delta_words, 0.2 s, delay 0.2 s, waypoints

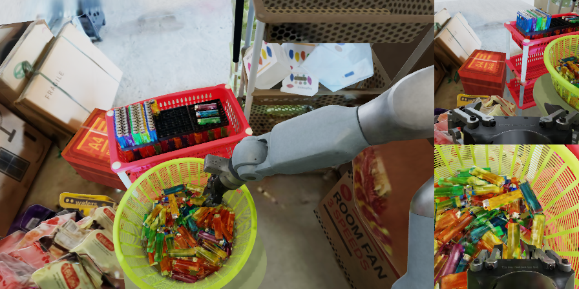R -43 798 326, -42 91 2, 6 0 100, 37. L -418 658 39, 4 59 81, 100 2 -7, 104. Camera 1378, 0 83 56, 100 0 0

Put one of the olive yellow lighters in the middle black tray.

R left 4 down 6 tipaway 0 close 26
